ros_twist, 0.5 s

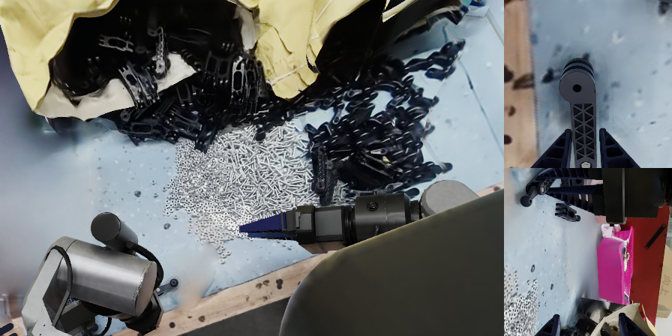R 298 -6 130, 28 91 -31, 9 29 95, 40. L 283 178 21, 0 0 -100, 99 10 0, 20. Camera 126 56 998, 29 -11 -95, -36 -93 0

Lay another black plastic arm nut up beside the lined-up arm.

right_twist: {linear: {x: 0.000, y: 0.000, z: 0.000}, angular: {x: 0.00, y: 0.00, z: 0.00}}
right_gripper: {position: 0.040}
left_twist: {linear: {x: -0.002, y: 0.008, z: 0.057}, angular: {x: -0.03, y: 0.01, z: -0.03}}
left_gripper: {position: 0.020}
